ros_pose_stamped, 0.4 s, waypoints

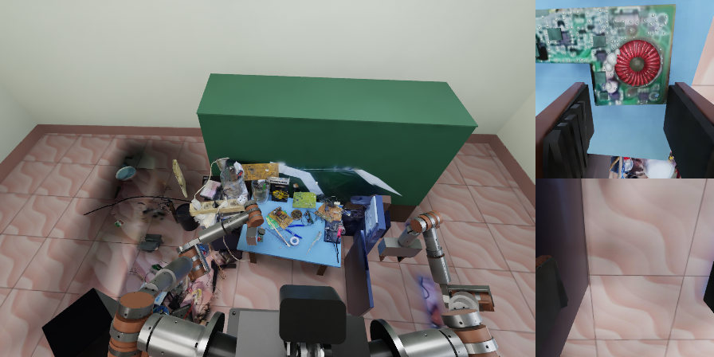R 386 -452 105, -2 0 -100, 0 -100 0, 72. L 484 168 56, 0 -1 -100, -100 3 0, 35. Camera -93 63 1229, 63 4 -78, 5 -100 -1
right_pose: {position: {x: 0.3861, y: -0.4520, z: 0.1052}, orientation: {x: 1.000, y: -0.002, z: -0.012, w: 0.000}}
right_gripper: {position: 0.0720}
left_pose: {position: {x: 0.4842, y: 0.1683, z: 0.0562}, orientation: {x: 0.698, y: -0.717, z: 0.002, w: 0.002}}
left_gripper: {position: 0.0352}

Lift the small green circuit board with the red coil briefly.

right_pose: {position: {x: 0.3866, y: -0.4497, z: 0.1062}, orientation: {x: 1.000, y: -0.001, z: -0.012, w: 0.000}}
left_pose: {position: {x: 0.4832, y: 0.1683, z: 0.0314}, orientation: {x: 0.698, y: -0.717, z: 0.001, w: 0.003}}
left_gripper: {position: 0.0316}
